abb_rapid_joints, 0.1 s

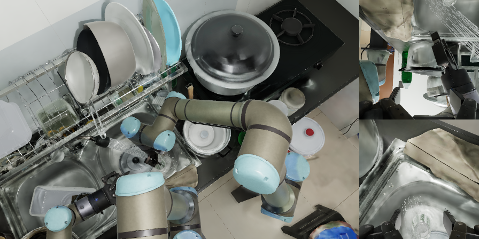R joints 121 -64 100 -105 -90 4, 358 127 34, -30 -18 -93, -47 88 -2, 66. L joints -29 -104 -117 -127 64 175, 309 285 177, -4 -98 -18, 100 -4 0, 76. Camera 75 230 1264, 29 -20 -93, -57 -82 0
T_ROB_R: MoveAbsJ [121.4,-63.9,99.7,-105.4,-90.1,4.0], vmax, fine, tool0;
T_ROB_R: g_MoveTo 66.4;
T_ROB_L: MoveAbsJ [-29.1,-104.5,-117.4,-127.1,63.6,175.4], vmax, fine, tool0;
T_ROB_L: g_MoveTo 76.2;

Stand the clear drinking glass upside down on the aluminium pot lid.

T_ROB_R: MoveAbsJ [121.3,-65.2,100.0,-104.4,-90.2,3.9], vmax, fine, tool0;
T_ROB_R: g_MoveTo 66.3;
T_ROB_L: g_MoveTo 76.4;
